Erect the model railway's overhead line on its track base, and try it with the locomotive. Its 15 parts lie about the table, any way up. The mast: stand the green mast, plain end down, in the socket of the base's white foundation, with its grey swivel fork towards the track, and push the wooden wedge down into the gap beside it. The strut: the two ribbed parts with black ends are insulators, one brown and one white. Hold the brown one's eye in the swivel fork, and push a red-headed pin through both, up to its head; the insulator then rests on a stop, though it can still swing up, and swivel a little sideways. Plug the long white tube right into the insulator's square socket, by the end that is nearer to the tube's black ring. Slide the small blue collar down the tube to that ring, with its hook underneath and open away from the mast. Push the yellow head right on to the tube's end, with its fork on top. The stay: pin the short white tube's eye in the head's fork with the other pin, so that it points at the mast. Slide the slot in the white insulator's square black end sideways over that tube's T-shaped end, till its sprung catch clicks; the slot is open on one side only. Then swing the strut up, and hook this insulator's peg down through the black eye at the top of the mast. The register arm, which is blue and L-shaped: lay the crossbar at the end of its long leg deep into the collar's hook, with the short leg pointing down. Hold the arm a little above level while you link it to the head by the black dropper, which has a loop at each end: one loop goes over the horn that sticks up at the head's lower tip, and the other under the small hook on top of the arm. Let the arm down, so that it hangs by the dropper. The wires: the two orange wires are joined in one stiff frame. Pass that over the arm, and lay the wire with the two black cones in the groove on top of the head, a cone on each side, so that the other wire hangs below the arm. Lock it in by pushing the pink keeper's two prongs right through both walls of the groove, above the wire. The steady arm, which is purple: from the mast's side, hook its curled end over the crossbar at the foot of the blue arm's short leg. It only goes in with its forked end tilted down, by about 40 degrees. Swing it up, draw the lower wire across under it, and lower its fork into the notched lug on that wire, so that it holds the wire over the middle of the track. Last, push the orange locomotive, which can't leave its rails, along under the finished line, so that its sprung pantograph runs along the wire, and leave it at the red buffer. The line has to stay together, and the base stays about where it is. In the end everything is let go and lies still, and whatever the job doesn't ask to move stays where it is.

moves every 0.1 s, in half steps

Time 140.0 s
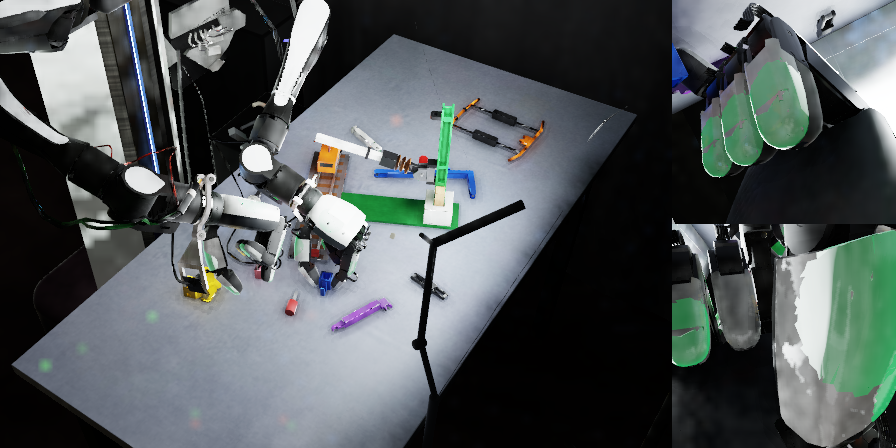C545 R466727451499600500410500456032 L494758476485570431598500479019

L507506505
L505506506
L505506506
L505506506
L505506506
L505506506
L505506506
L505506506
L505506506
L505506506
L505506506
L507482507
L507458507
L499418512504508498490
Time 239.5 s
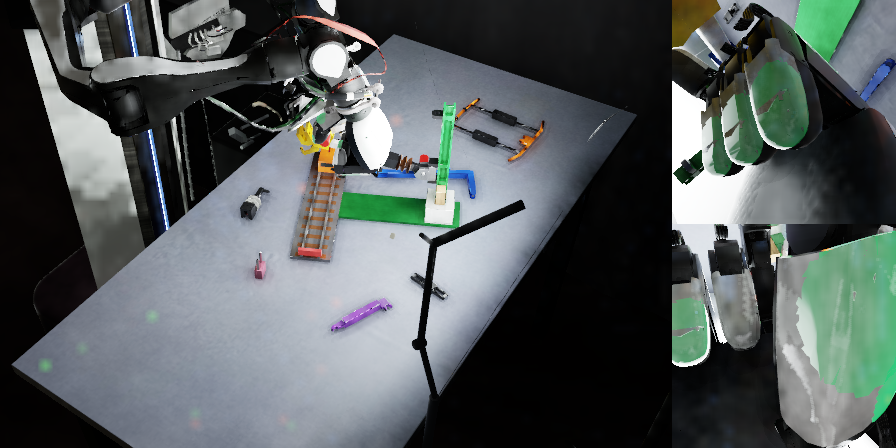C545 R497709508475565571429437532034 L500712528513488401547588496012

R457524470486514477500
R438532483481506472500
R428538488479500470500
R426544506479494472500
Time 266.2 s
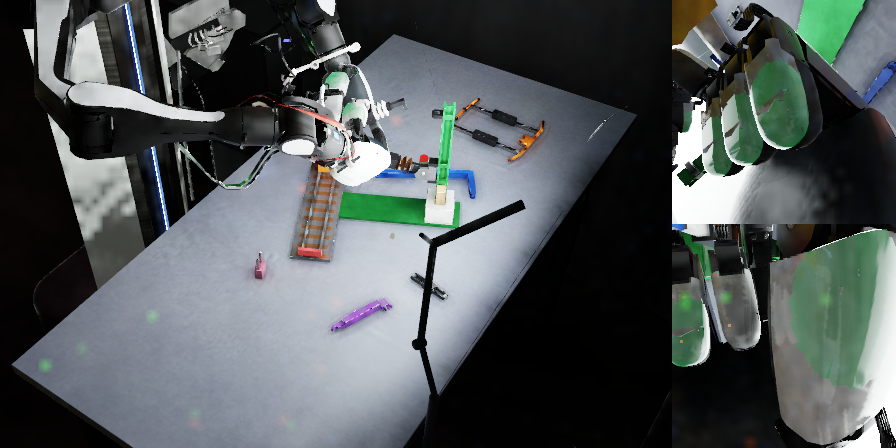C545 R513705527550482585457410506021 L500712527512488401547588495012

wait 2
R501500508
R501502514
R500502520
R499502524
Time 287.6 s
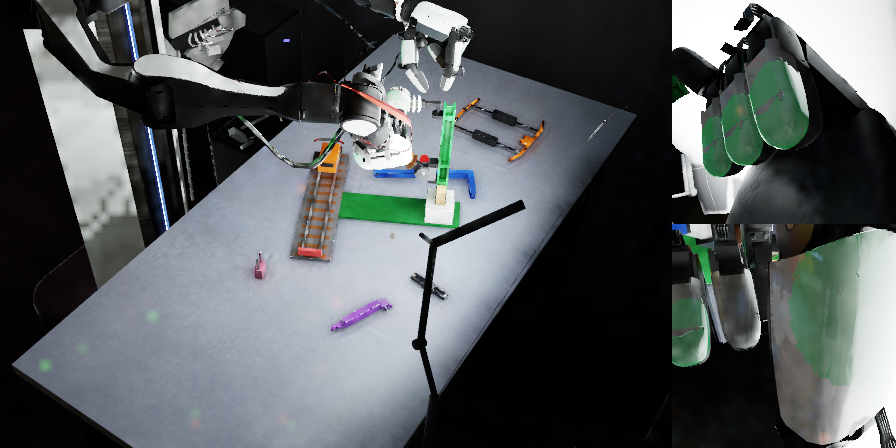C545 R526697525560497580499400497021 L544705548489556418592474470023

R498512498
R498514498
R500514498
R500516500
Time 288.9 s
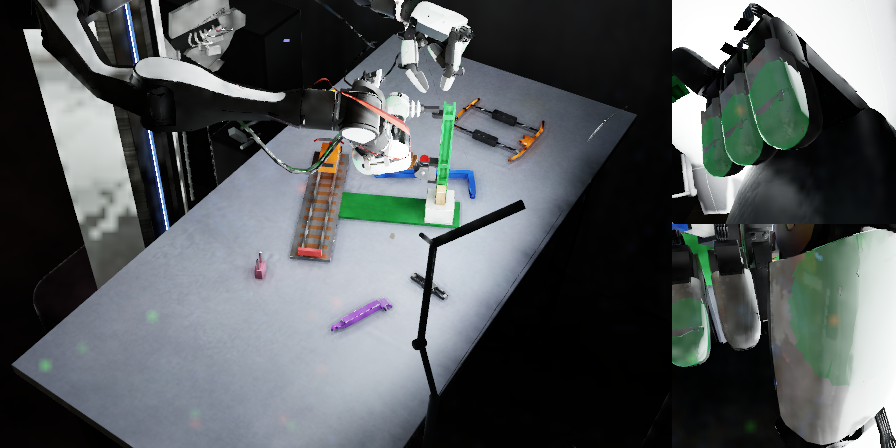C545 R526700525560496580499400496021 L544705548489556418592474470023

hold
R500504498500500498490
R500502498502502498490
R498506496
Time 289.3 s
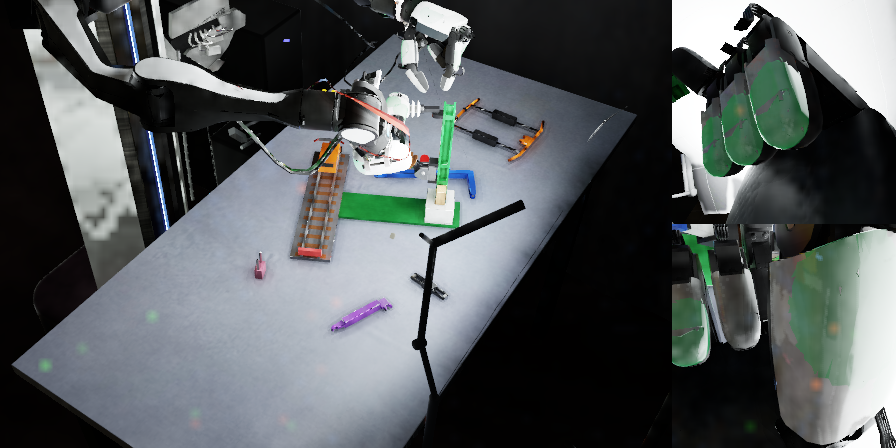C545 R526700525560495580498400496021 L544705548489556418592474470023

R496510496502502496490
R496508496
R498506496
R498506496
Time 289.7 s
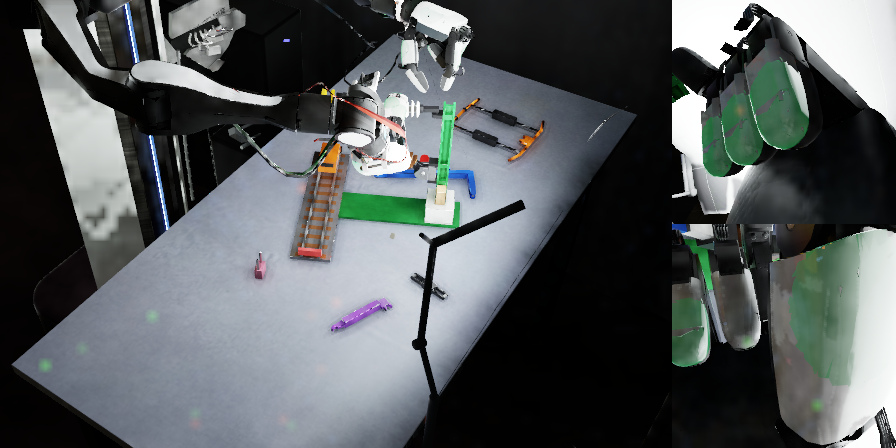C545 R526700525560493579497400494021 L544705548489556418592474470023

R498506496
R498506496
R498506496
R498506496
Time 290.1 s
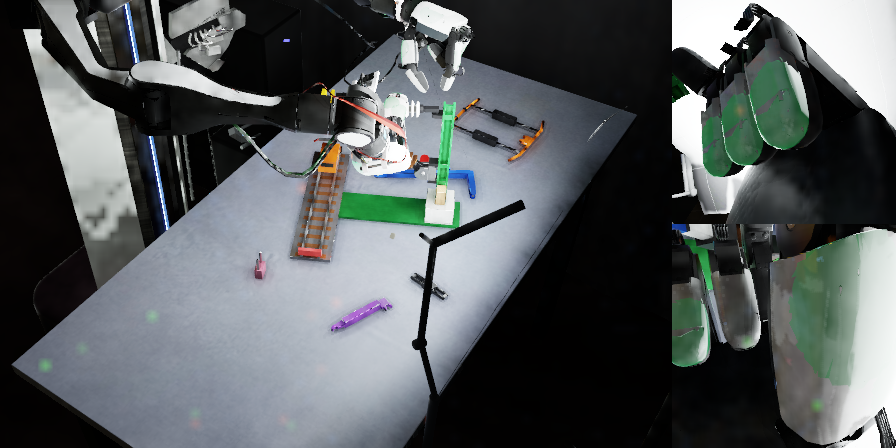C545 R526701525560493579496400494021 L544705548489556418592474470023

R498506496
R498506498
R498506498
R498504498
R500504498
R500504498
R498504500
R498504500
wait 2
R498504500500500502522
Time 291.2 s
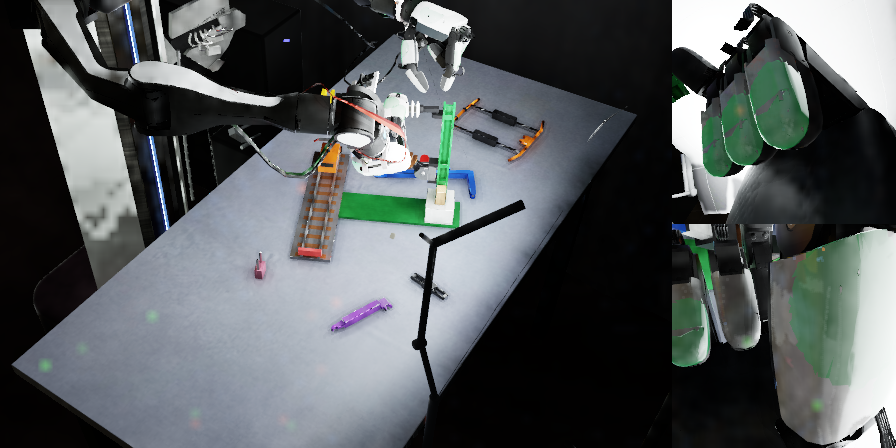C545 R526701525560493579496400494021 L544705548489556418592474470023

R500506500500500502522
R500508500500500500515
R500502502502500500509
R500500504502500500506
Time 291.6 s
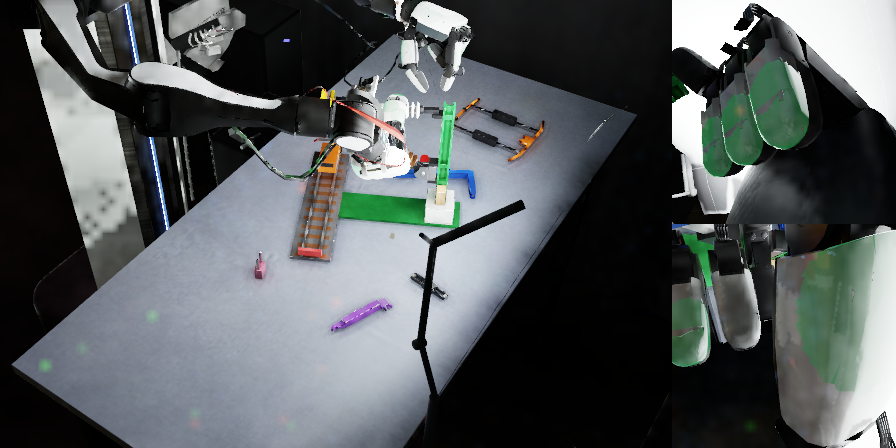C545 R525702525560493579496400495032 L544705548489556418592474470023

R502498504502500500505
R502496504
R502496502
R502496502
R500496502
R500496502
R500496502
R502496502
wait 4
R493488493500500500496
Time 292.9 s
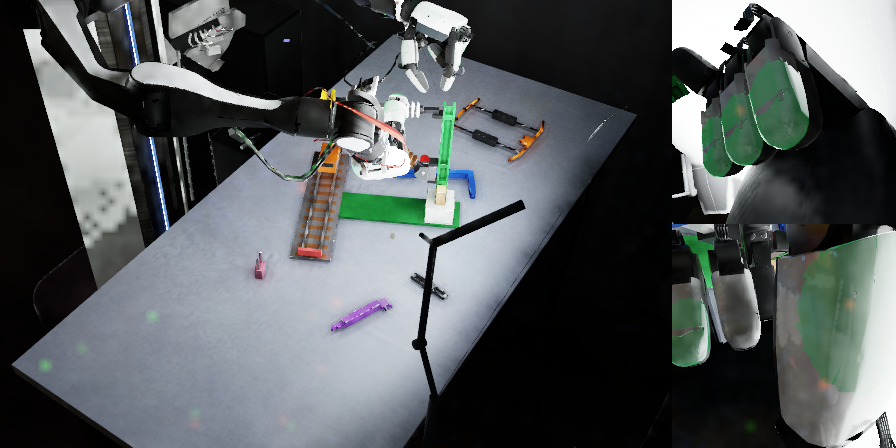C545 R525702525560493579496400494033 L544705548489556418592474470023

R486476483
R481466474
R479460470
R481456470
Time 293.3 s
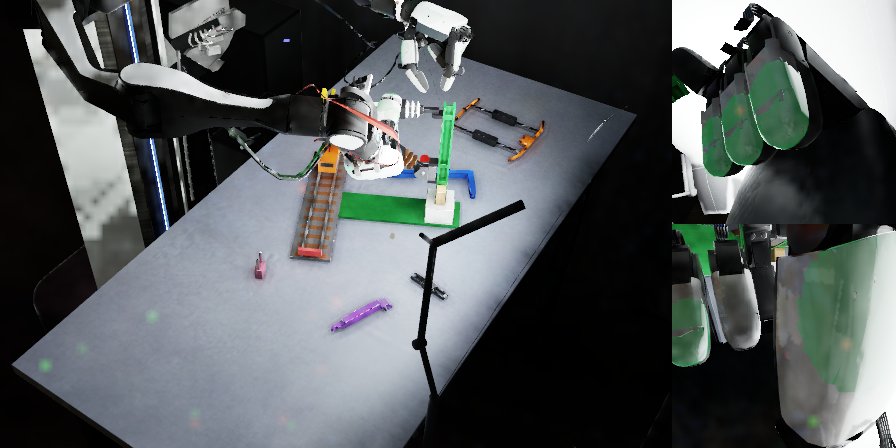C545 R522699521560495580498400495033 L544705548489556418592474470023

R479458470
R485476473511510505500
R491490477519520512500
R498510484524522516500
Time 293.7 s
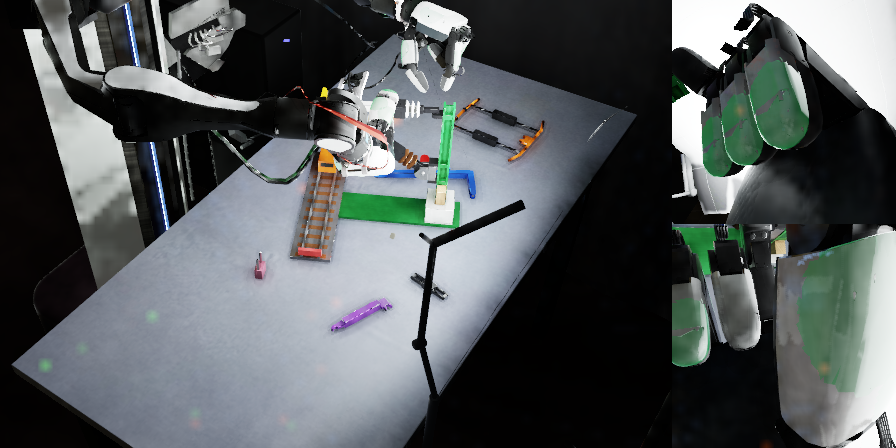C545 R520695516567492573502401487033 L544705548489556418592474470023

R503526490524522516500
R509532491524526516500
R509532491524526516500
R507532489522524516500
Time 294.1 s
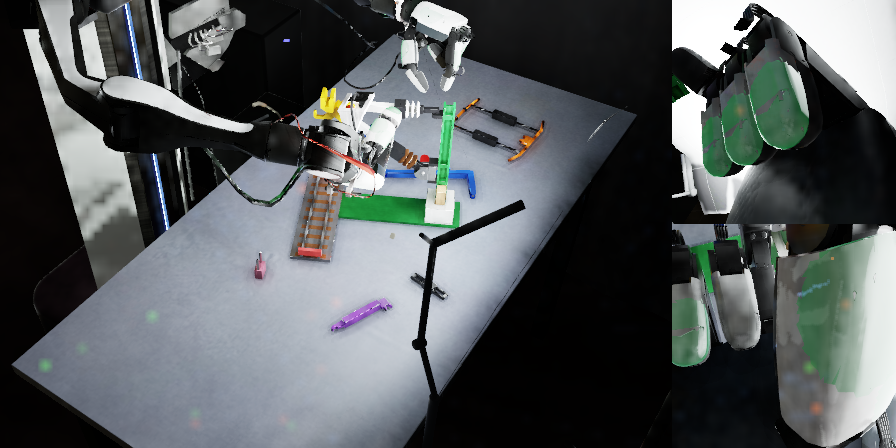C545 R522702515580490559511405470033 L544705548489556418592474470023

R508534485522526518500
R508534483522526518500
R508534481520526518500
R506534479520526518500
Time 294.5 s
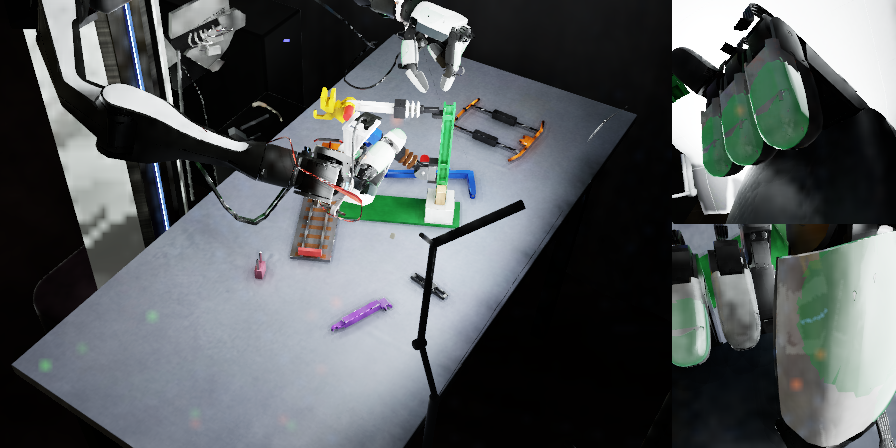C545 R524710512591495542517413454033 L544705548489556418592474470023

R506532477520528518500
R503534475518528518500
R503534475518526518500
R501532474518526518500
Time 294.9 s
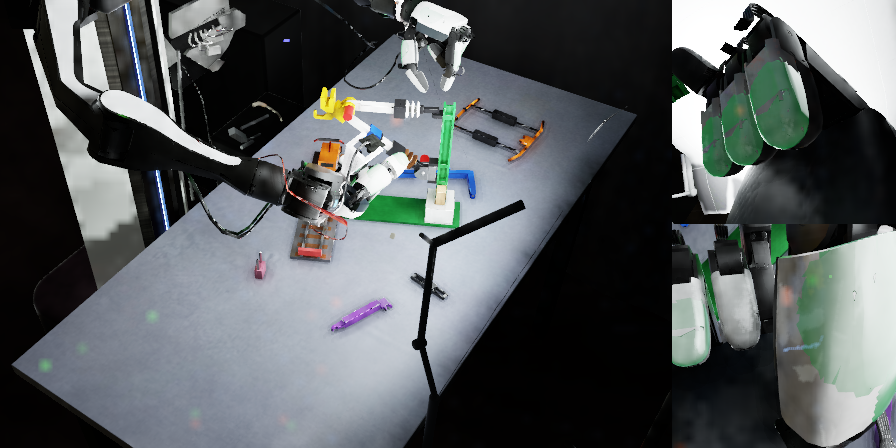C545 R525718507597505524519423440033 L544705548489556418592474470023

R501532472518528520500
R499532472518528520500
R499532472518528518500
R497530474518528518500
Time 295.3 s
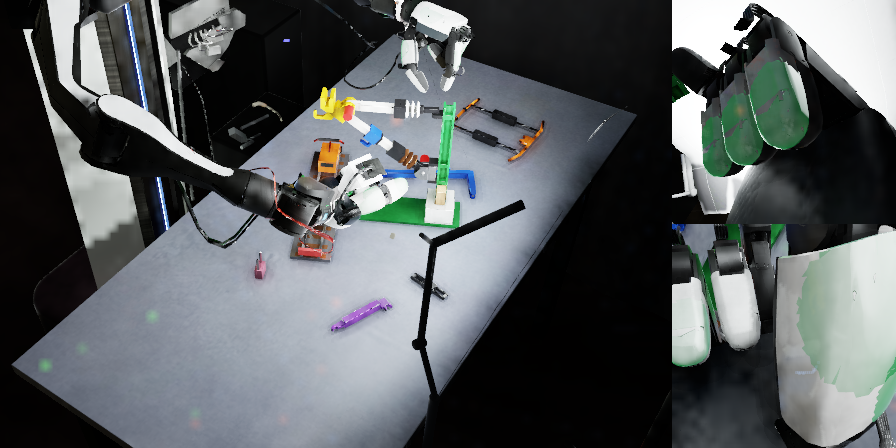C545 R524726502598518506517434427033 L544705548489556418592474470023

R495530474516528518500
R495526476516526520500
R496524478518526520500
R496516482520526518500
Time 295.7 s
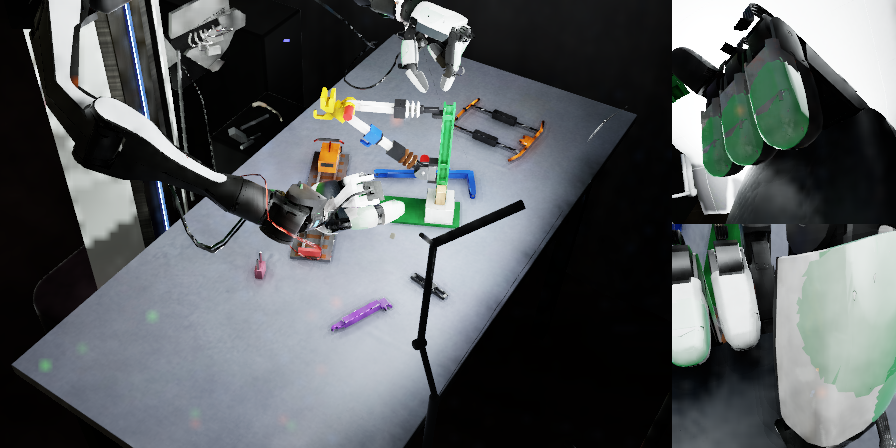C545 R523733497594534491512446417033 L544705548489556418592474470023

R495514487518526518500
R497506492518526518500
R502496498520526518500
R508486503522526518500
